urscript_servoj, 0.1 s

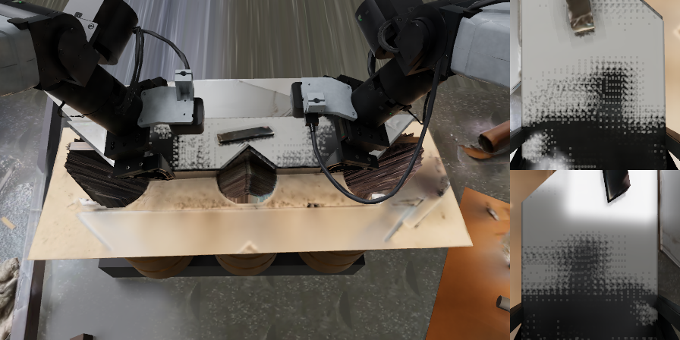R joints 20 108 83 -54 -23 -72, 348 -116 106, 4 43 -90, 100 5 6, 92. L joints -20 104 78 -51 22 66, 340 120 106, 7 -42 -91, -100 -4 -6, 92. Camera 48 7 562, 48 -3 -88, -2 -100 3
servoj([0.3407, 1.8784, 1.4492, -0.9433, -0.4063, -1.2575]) # right
rq_move(17) # right
servoj([-0.3522, 1.8171, 1.3669, -0.8856, 0.3772, 1.1529]) # left
rq_move(17) # left

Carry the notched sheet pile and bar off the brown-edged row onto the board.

servoj([0.3712, 1.6896, 1.3658, -0.9978, -0.3935, -1.2093]) # right
rq_move(122) # right
servoj([-0.3945, 1.6450, 1.3107, -0.9501, 0.3686, 1.1106]) # left
rq_move(124) # left
